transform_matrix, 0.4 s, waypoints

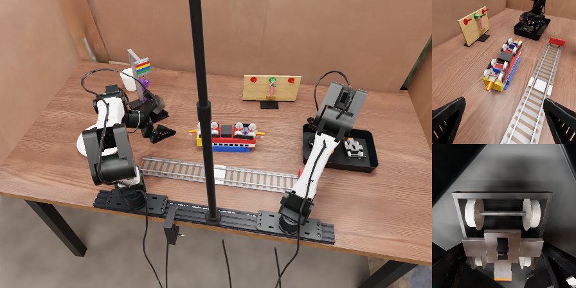R 346 -389 26, 1 -1 -100, 77 -64 1, 84. L 217 184 194, 46 -76 -46, -86 -51 -1, 89. Camera -472 -96 919, 65 11 -75, 17 -99 0
right matrix: 0.641 0.767 0.005 0.346 0.767 -0.641 -0.006 -0.389 -0.001 0.008 -1.000 0.026; gripper: 0.084
left matrix: 0.225 -0.860 0.459 0.217 -0.396 -0.511 -0.763 0.184 0.890 -0.010 -0.455 0.194; gripper: 0.089

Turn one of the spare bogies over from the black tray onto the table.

right matrix: 0.642 0.767 0.008 0.345 0.767 -0.642 0.005 -0.387 0.009 0.002 -1.000 0.026; gripper: 0.080
left matrix: 0.229 -0.859 0.458 0.219 -0.393 -0.512 -0.764 0.183 0.891 -0.005 -0.454 0.196
